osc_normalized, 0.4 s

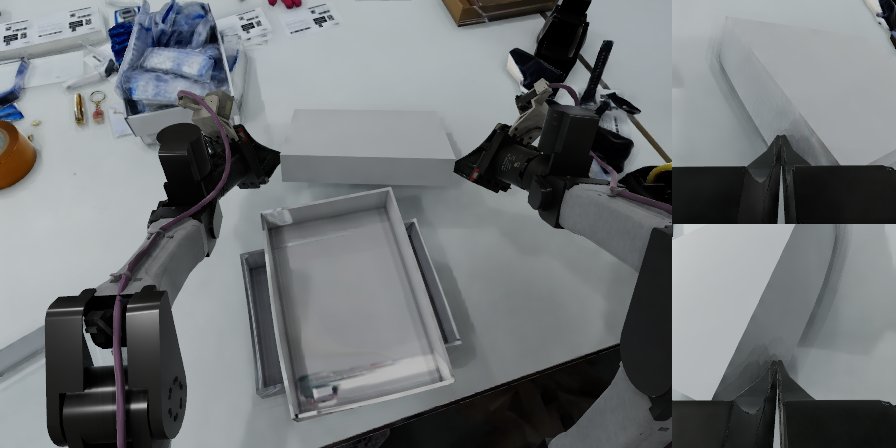R 489 -306 97, 84 24 -49, -13 -78 -61, 0. L 590 -6 105, 65 -71 -25, -53 -67 53, 0. Camera 112 20 703, 46 -13 -88, -27 -96 0

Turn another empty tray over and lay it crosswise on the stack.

[0.069, -0.019, 0.225, 0.140, 0.463, -0.004, 1.00, 0.015, -0.020, 0.293, -0.132, -0.370, -0.013, 1.00]
